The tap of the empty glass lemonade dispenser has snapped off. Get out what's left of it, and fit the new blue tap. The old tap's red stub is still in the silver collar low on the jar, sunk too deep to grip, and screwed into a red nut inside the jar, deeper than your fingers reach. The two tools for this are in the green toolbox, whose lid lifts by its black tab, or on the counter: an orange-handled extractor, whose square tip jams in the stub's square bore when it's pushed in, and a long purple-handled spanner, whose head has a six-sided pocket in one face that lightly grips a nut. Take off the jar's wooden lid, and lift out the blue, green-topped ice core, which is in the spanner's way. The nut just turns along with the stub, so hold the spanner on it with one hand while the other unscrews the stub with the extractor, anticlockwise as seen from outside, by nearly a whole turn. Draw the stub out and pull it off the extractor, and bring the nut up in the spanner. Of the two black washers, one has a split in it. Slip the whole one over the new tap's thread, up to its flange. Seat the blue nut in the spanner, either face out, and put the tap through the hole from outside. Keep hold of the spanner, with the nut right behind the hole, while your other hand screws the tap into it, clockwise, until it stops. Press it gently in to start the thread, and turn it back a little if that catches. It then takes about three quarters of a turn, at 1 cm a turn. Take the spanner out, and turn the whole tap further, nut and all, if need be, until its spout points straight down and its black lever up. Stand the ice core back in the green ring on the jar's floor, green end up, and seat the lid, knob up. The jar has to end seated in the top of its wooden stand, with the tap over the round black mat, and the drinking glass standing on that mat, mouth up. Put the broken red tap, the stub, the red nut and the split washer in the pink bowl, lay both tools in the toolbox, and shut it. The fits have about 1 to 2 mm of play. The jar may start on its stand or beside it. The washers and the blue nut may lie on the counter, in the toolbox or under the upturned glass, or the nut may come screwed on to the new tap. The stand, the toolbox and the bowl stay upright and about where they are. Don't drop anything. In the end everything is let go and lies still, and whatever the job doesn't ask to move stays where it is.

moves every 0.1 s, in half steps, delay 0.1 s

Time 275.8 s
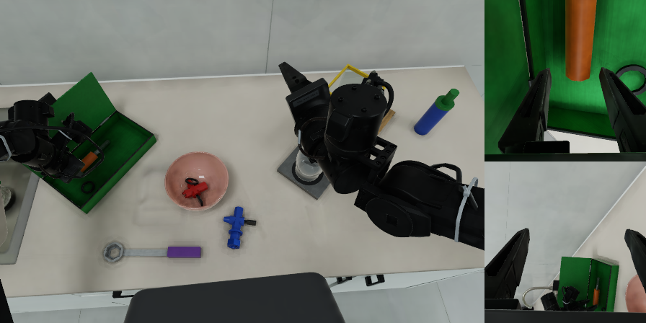C562 R519600337472525593537592487077 L397676338493596527580521444041

L502520504
L504512502
L502508500498500500460
L502506500498500500460
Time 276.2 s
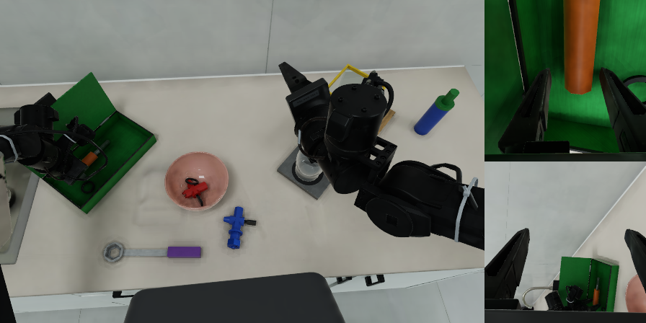C562 R519600337472525593537592487077 L397680339492596527580522444028

L502504500500500500473
L502504500500500502478
L502502500500500502478
L502502500500502500478
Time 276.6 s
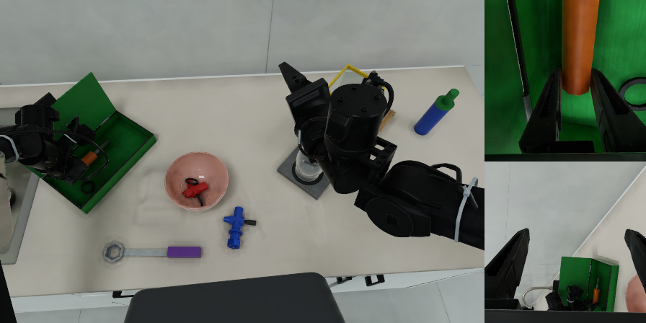C562 R519600337472525593537592487077 L397680339492596527580522444023

hold
hold
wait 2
R462522499502494498465 L500480500
R424546499504490494465 L498460502
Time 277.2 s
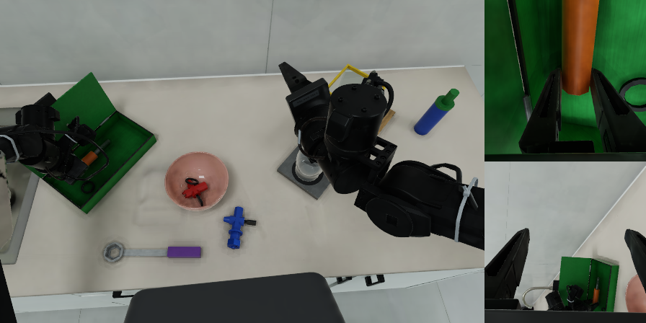C562 R518600337471523593537592488064 L397680339492596526580522444023

R400570497503486492478 L506442504502500498490
R398576499501486492500 L511426511508502497490
R400570499502488494500 L535420509509506491490
R400566499502488494500 L558422508509510487490
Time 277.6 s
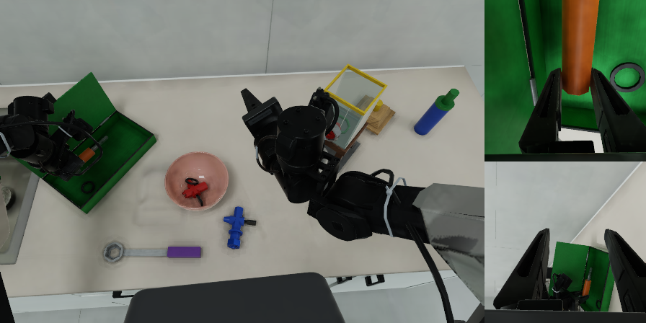C562 R501611337465523591541591493043 L399672338495597526579520442023

R400566499502486494500 L586428506512516479490
R400566499504486494500 L602432505512520475490
R400566499504486494500 L610432502512522473490
R398570497502486494500 L614436500512522471490
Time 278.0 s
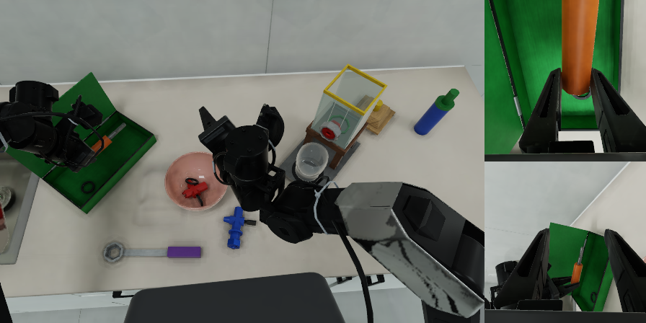C562 R483622337458522588545589499043 L416660339513594530574511434023

R400566499502488496500 L614436502514520471490
R402564499504488496500 L612436502512522471490
R438540500502492496500 L612436502512522471490
R476520498 L608436504514520471490
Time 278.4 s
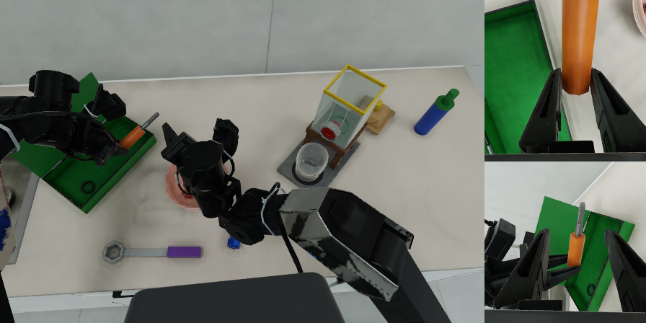C562 R465634337452522585548588504043 L439650338537587532565500424023

R498496502 L566456503509512483490
R502486502 L522474504506504494490
R502490502 L500488504
R500494502 L496492502
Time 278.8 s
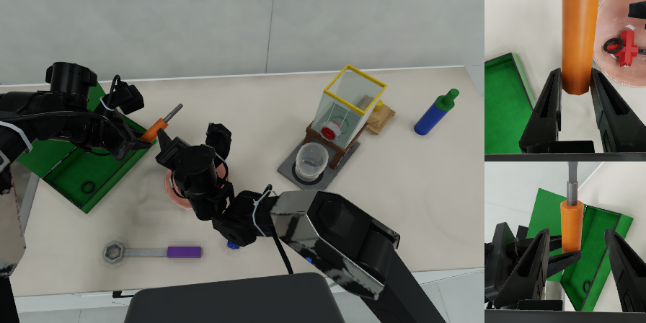C562 R463636337452523584549587504043 L451644339548581532558498419023

R500496502 L496490502
L496490502
L496492502
L498494502
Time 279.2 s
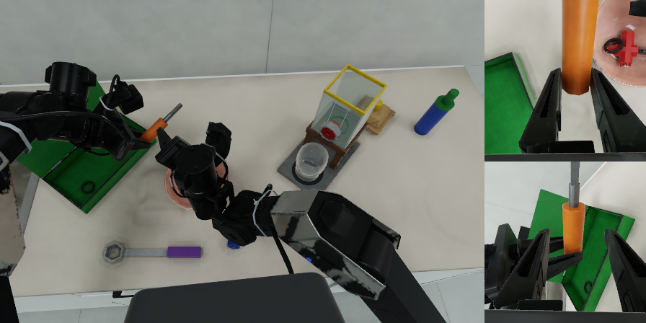C562 R463636337452522585549587505043 L450643339548581533559498419023

hold
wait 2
R491504511
R484508523502500500500
R475510534
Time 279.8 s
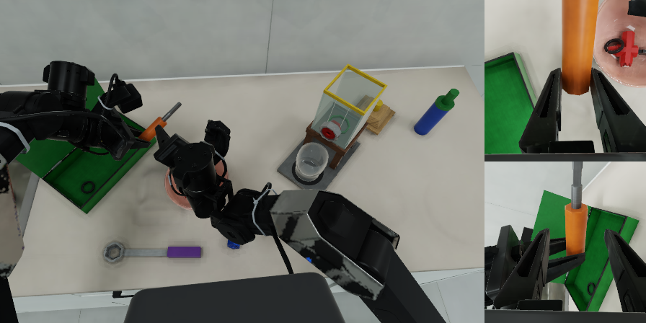C562 R461633338451520585547588506043 L450643339548581533559498419023

R475522542502502498500
R481520537
R486516527
R491512515
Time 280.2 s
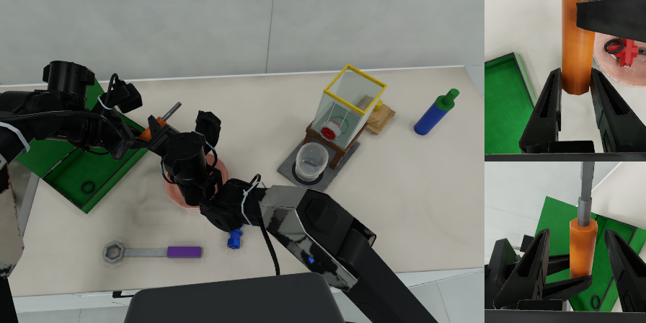C562 R457636345452519585547588507043 L450643339548581533559498419023

R495508512
R498508506498500498460
R500508504498500498460
R500506502498500500473
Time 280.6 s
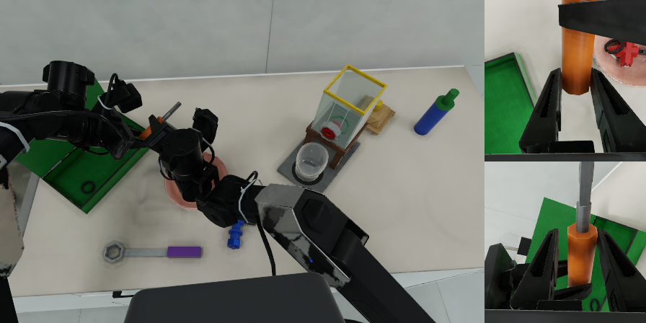C562 R456637346452520585548587506022 L450643339548581534559498419023

R500502500500500500479
R500502500500500500479
R500502500500500500479
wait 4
L500500500500500502518
L500500500500500500518
L500498500500500500515
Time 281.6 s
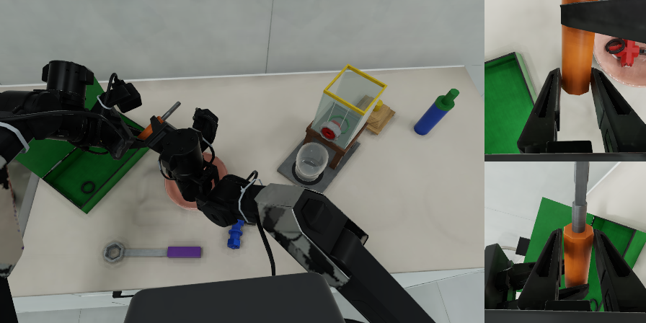C562 R456637346452520585548587506022 L450643339548581534559498419031

hold
hold
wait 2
L490488493
L483474489
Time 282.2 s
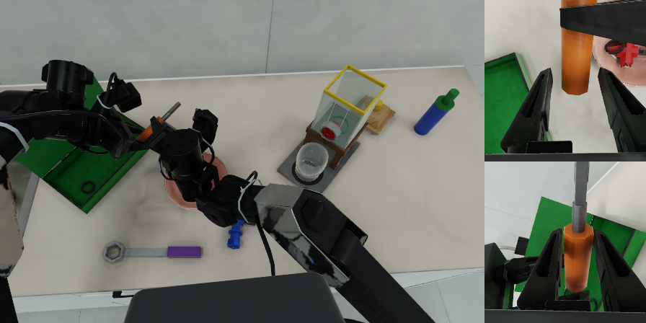C562 R456637346452520585548587506022 L450643338548581533559497419039

R537506517495498512490 L481466487505500492500
R574510533488498523490 L483462489511498485500
R588500562484504529490 L489474491516494473500
R571480575484506533490 L494484494521494465500
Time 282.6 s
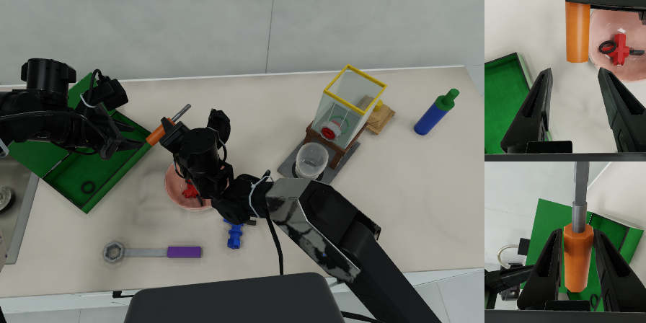C562 R463640349448521583539592502022 L448636337555575537559497419039

R526468562483502541490 L500500494525492456500
R497468548481500543490 L508506495530492448500
R473480510481498543490 L511514493530492446500
R463500481479498541490 L513516493532492442500
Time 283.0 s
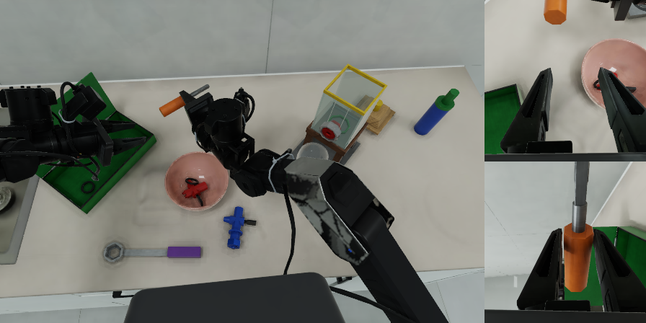C562 R468634361443514581506599487022 L450635338573543552561491422039

R470522444484498533490 L509514493523496460500
R482536416488498525490 L505514490514500475500
R492532439491498511490 L499516490505500490500
R498506476 L496508496
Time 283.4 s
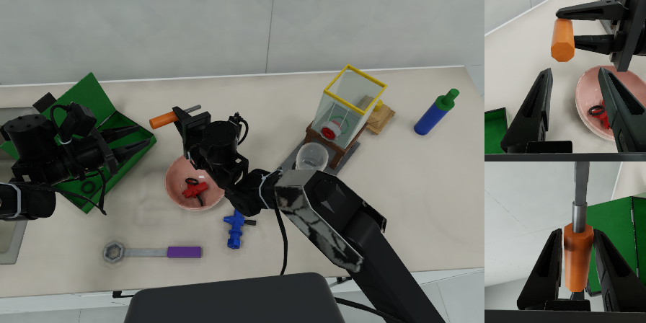C562 R463642349440513579490597476022 L451637337579525557561488421039

R502484500
R504486504
R504492504
R504496502
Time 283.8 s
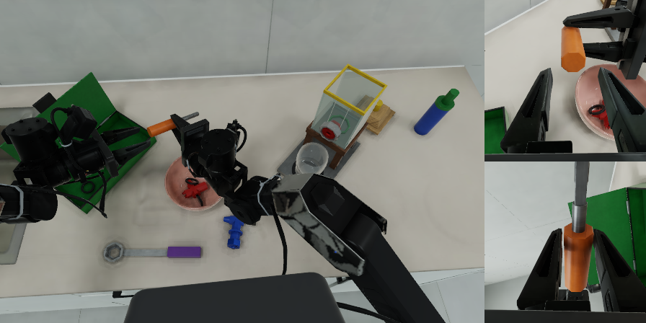C562 R463640348440512579489597477022 L451636337578524557561488421039

R502496502
hold
hold
hold
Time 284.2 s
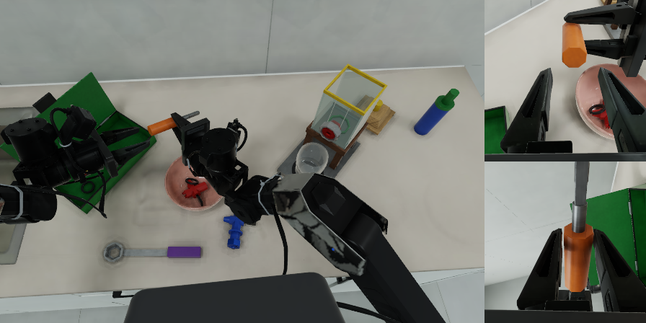C562 R463639349440511579488597477022 L451636337578524557561488422039

L515498513502500498500
L532500526
L544506533502500498500
L552514532
L540514525
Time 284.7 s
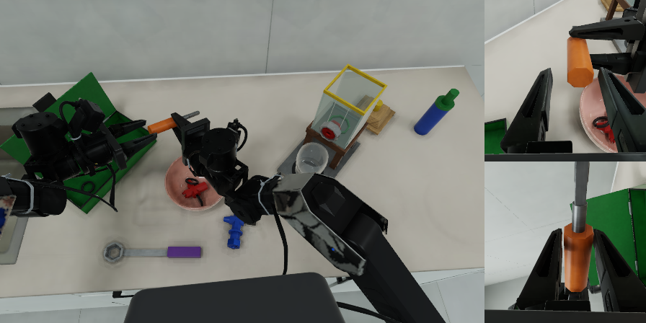C562 R463639349440511579488597477022 L455636341578523559562489423039

L531510516
L519508509
L516506505
L510506503498502498461
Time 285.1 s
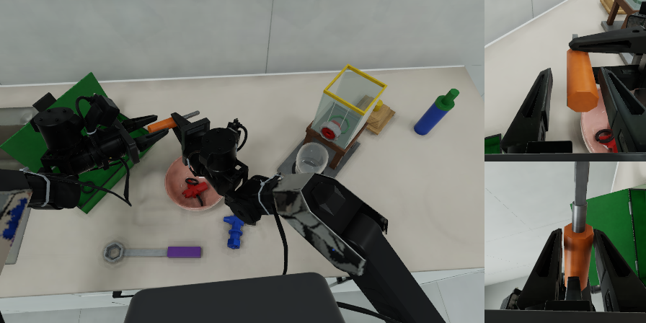C562 R463639349440511579488597477022 L459637344578522559562489422039

L508506501498502498461
L506506502498500500474
L504506504498500502479
L502506504500498502479
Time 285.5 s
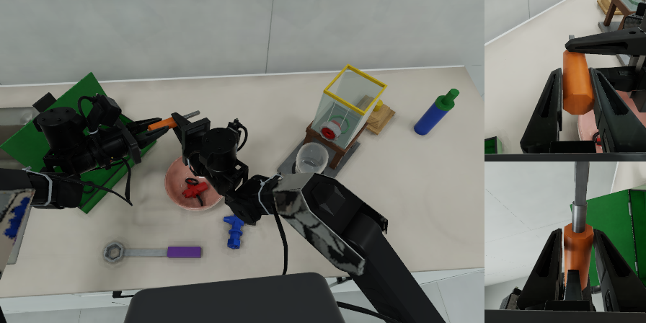C562 R464640349440511579488597477022 L461637344579522557561488421022

L502504502500498500479
L500504502
hold
hold
